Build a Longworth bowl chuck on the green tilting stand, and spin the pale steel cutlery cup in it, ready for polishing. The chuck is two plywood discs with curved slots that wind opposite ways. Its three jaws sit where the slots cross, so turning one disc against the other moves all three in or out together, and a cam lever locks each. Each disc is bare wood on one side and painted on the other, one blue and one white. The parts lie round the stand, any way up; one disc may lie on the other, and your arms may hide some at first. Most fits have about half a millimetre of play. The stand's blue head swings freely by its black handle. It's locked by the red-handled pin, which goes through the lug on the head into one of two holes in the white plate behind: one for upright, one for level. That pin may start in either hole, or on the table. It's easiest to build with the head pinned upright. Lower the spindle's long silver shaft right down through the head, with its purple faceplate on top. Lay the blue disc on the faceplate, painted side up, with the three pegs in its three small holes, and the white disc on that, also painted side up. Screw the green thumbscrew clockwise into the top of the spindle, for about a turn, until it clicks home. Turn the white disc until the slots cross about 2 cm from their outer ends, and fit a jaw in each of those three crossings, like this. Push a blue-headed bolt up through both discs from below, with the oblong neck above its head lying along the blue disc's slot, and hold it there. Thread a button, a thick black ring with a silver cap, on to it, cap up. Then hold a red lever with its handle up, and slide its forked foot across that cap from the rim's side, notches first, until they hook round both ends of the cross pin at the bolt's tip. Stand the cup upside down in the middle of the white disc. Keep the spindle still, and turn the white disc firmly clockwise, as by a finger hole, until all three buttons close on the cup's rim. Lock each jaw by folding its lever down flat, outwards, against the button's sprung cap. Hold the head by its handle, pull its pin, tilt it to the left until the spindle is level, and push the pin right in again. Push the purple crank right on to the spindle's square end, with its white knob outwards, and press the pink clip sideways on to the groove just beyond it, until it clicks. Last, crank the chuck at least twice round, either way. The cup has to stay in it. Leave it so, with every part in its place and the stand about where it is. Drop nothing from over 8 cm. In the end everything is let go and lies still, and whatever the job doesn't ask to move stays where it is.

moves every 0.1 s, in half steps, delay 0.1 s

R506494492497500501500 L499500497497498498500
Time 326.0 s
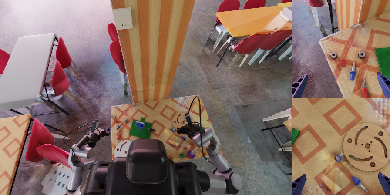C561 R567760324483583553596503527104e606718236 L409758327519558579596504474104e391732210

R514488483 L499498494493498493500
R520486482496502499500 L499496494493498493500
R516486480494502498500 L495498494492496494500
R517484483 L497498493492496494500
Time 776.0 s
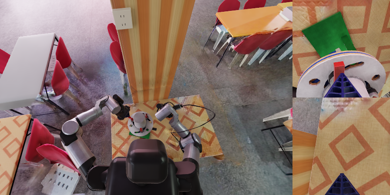C561 R543770363531585543531534411000e565729288 L457762345523597510554479581000e395679293

R470492491493500510500
R470492494494500508500
R473492493494500508500e506478516
R474492492494498508500e510474517
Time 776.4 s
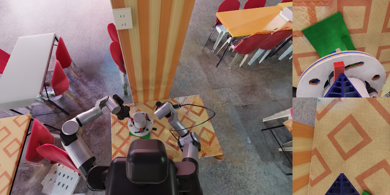C561 R537769361525589539528532409000e564727290 L457762345523597510554479581000e395679293

R476490493494498505500
R471490492494498505500
R473488493495498507500
R474490492494498508500
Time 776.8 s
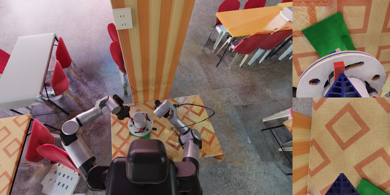C561 R532767359520591535527530408000e565722293 L457762345523597510554479581000e395679293

R472490491494498508500
R474490492494498505500e506472516
R482494495e510470514
R483492496498498503500
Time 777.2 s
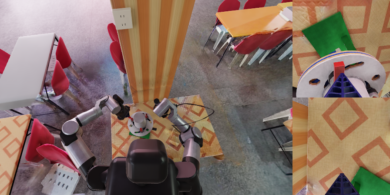C561 R527765358515594532526527407000e565719296 L457762345523597510554479581000e395679293

R477490491495498507500
R474488492494498508500
R470486491494498508500e507468515
R472488491494498508500e511462515
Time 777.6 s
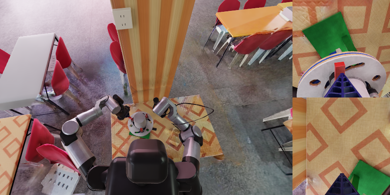C561 R522763355509596528525525406000e565716297 L457762345522597510554479581000e395679293

R477486494497496505500
R472490491494496505500
R480492494495498504500
R482490495497498505500e510468510
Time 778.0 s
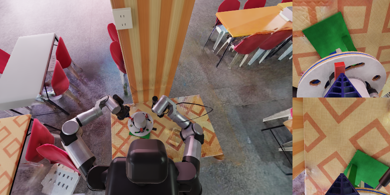C561 R518761354506597525526523406000e565711300 L457762345522597510554479581000e395679293

R475488490495498507500e514462512
R478486492497498505500
R475488490495496507500
R474488489495496507500
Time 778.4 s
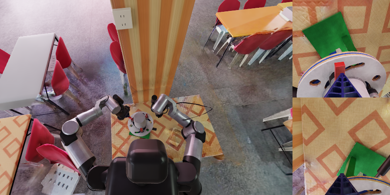C561 R513759352500598521526521406000e566706301 L457762345522597510554479581000e395679293

R472486491495496507500e503466509
R472486488494496505500e505460511
R488490496
R483492493497498505500
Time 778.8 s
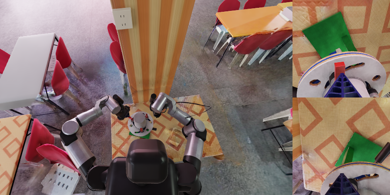C561 R509756351496598518527519406000e566701303 L457762345522597510554479581000e395679293

R476490488495498507500
R474486489495496507500e501470506
R472486488495496507500e503464507
R482486495497498505500
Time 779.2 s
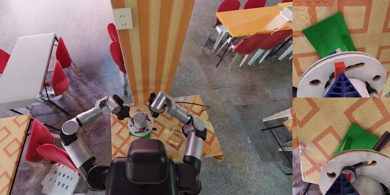C561 R504754348491598515527517405000e565699303 L457762345522597510554479581000e395679293

R478488490494496505500
R475488490495496507500
R481488492497496505500
R483490493e499476504
